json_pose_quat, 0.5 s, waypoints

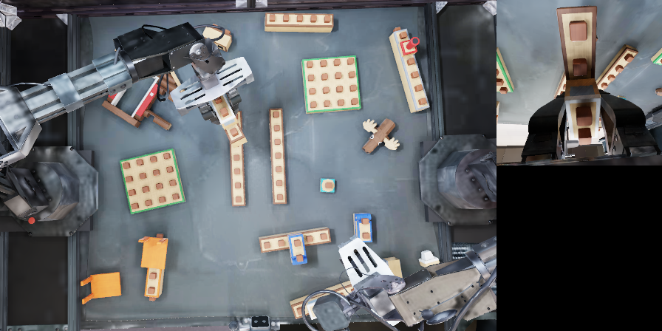R -162 -189 144, -1 0 -100, -86 -50 0, 44. L 144 63 120, -29 -17 -94, 42 -91 4, 31. Camera -8 15 856, 7 1 -100, -3 -100 -1
{"right": {"position": [-0.162, -0.189, 0.144], "rotation": [0.001, 0.867, -0.498, -0.003], "gripper": 0.044}, "left": {"position": [0.144, 0.063, 0.120], "rotation": [0.054, 0.963, 0.209, -0.161], "gripper": 0.031}}

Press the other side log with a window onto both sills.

{"right": {"position": [-0.161, -0.192, 0.142], "rotation": [-0.002, 0.867, -0.499, 0.000], "gripper": 0.045}, "left": {"position": [0.140, 0.023, 0.115], "rotation": [0.011, 0.855, 0.513, -0.079], "gripper": 0.000}}
